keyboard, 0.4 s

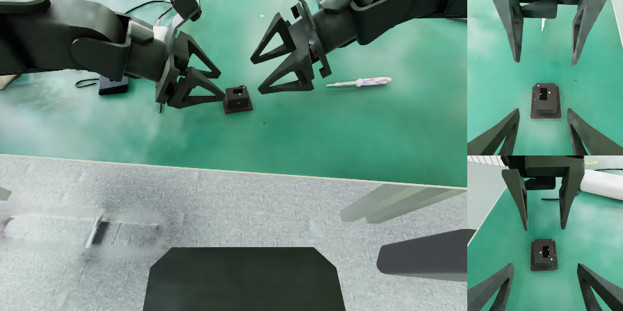R 45 227 292, -81 58 -9, -12 -1 99, 71. L -32 243 282, 82 55 14, 17 0 -99, 53. Base. Camera 292, -1 86 50, 100 1 0

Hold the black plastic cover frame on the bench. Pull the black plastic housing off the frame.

R> a6 f8 w1 q3 l1 x1 L> d1 f3 x1
